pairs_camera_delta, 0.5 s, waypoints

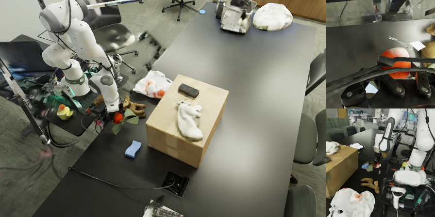R -302 60 1481, -1 61 79, 54 -66 52, 64. Camera 1341, 0 -62 -79

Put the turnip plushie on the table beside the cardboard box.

position x=-3 y=+48 z=+43 rotation rx=-0.1 ry=+1.2 rz=+1.5 grip=-40
